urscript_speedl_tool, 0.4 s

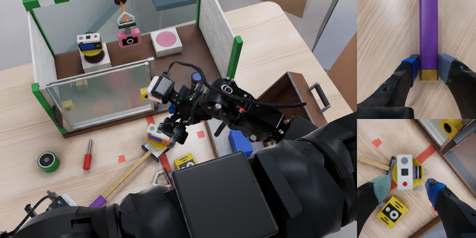R -28 655 355, -52 82 23, 40 -1 92, 45. L -226 762 150, 39 80 45, 74 2 -67, 20. Camera 787, 0 88 48, 100 0 0

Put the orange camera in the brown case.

speedl(in_tool([0.004, -0.013, 0.042, 0.06, -0.12, -0.05]), a=5) # right
rq_move(129) # right
speedl(in_tool([0.000, 0.000, 0.000, 0.00, 0.00, 0.00]), a=5) # left
rq_move(236) # left
